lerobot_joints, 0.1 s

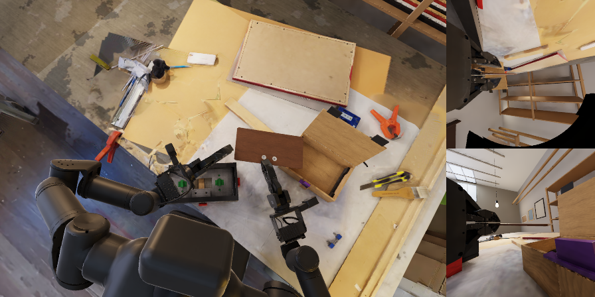R joints 28 -51 11 -128 -128 4 16, 400 -116 117, 77 63 9, 0 14 -99, 4. L joints 148 122 91 -142 113 -50 7, 396 23 133, 82 -57 -10, 1 -15 99, 31. Camera 158 -38 957, 27 9 -96, 36 -93 1
{"right_j1.pos": 27.9, "right_j2.pos": -50.5, "right_j3.pos": 11.3, "right_j4.pos": -128.4, "right_j5.pos": -128.4, "right_j6.pos": 3.9, "right_j7.pos": 15.8, "right_grip.pos": 4, "left_j1.pos": 147.7, "left_j2.pos": 122.4, "left_j3.pos": 91.0, "left_j4.pos": -142.4, "left_j5.pos": 113.0, "left_j6.pos": -49.6, "left_j7.pos": 7.2, "left_grip.pos": 29}

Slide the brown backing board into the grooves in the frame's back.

{"right_j1.pos": 27.9, "right_j2.pos": -50.5, "right_j3.pos": 11.3, "right_j4.pos": -128.4, "right_j5.pos": -128.4, "right_j6.pos": 3.9, "right_j7.pos": 15.9, "right_grip.pos": 0, "left_j1.pos": 146.5, "left_j2.pos": 124.6, "left_j3.pos": 91.9, "left_j4.pos": -140.6, "left_j5.pos": 114.0, "left_j6.pos": -49.2, "left_j7.pos": 8.0, "left_grip.pos": 27}
